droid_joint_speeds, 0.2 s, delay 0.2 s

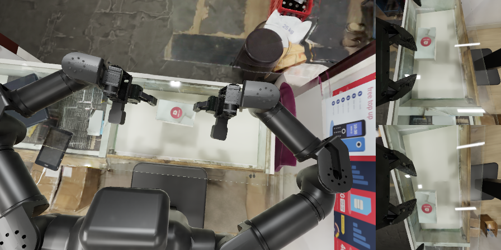R joints -84 -57 91 -101 16 -40 64, 412 -168 131, 2 23 -97, 9 97 23, 73. L joints -89 43 -96 -93 -15 -43 -64, 425 91 130, -2 -23 -97, 7 97 -23, 74. Camera 215 -100 1006, 15 0 -99, 10 -100 1

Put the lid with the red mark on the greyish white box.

[0.01, 0.00, 0.00, 0.00, 0.01, 0.00, -0.01, 0.22, 0.01, 0.00, 0.00, -0.02, 0.00, 0.02, 0.00, 0.22]
